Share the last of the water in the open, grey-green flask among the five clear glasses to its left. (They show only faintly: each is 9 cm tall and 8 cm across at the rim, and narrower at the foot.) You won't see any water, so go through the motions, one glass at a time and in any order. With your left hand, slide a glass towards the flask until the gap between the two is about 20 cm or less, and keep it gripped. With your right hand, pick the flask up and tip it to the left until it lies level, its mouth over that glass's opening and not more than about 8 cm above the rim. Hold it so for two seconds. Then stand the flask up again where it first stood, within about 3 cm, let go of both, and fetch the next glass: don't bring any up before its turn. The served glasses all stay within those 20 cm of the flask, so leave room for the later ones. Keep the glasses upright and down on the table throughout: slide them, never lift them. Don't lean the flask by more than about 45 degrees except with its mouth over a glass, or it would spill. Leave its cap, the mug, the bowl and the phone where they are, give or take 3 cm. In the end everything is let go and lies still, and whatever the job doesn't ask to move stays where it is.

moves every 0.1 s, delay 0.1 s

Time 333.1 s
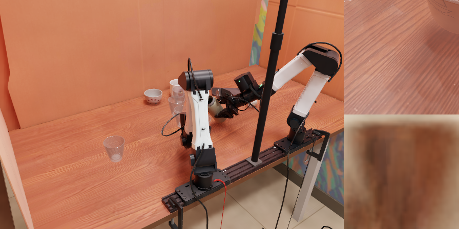C531 R549670543421557525497456590066 L533685530538535586591499459071

R492468511526496489500 L496505498498498501500
R493468513526495489500 L496505498498498501500
R494468514526495489500 L497505498498498501500
R493469513525495488500 L497505498498498501500
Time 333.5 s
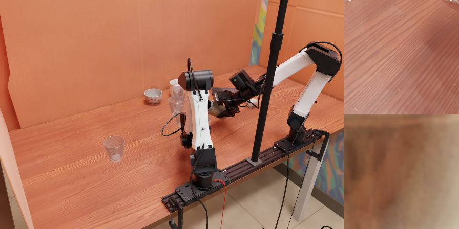C531 R551670545433566533482442579066 L533685530538535586591499459071

R493470512525495487500 L497505498498498501500
R490469510524496487500 L496505498498498501500
R490471509524497486500 L496505498498498501500
R489469506523497486500 L497505498498498501500
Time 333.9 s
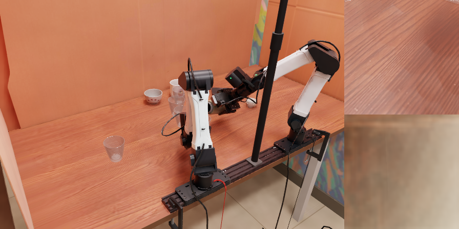C531 R552668547445571543465433566066 L533685530538535586591499459071

R489468505523498487500 L497505498498498501500
R489467504521499490500 L497505498498498501500
R490468503519499493500 L497505498498498501500
R491472504515500497500 L497505498498498501500
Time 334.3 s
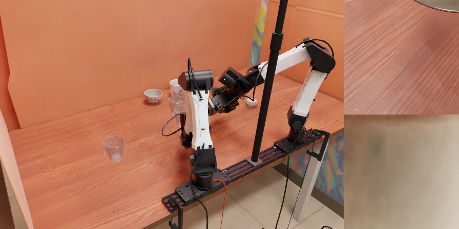C531 R551665547456572553450431552066 L533685530538535586591499459071

R491475504510500501500 L497505498498498501500
R492478504507500502500 L496505498498498501500
R492479502505500503500 L497505498498498501500
R491480501505500504500 L497505498498498501500
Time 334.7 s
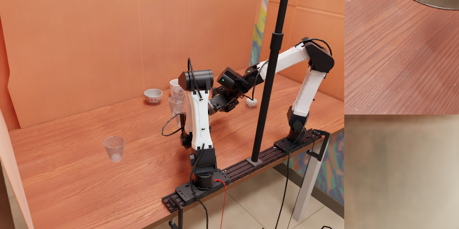C531 R551663548459570558447430548066 L533685530538535586591499459071

R491480501505499504500 L497505498498498501500
R492483500504499503500 L497505498498498501500
R495488500502500503500 L497505498498498501500
R497492500 L497505498498498501500
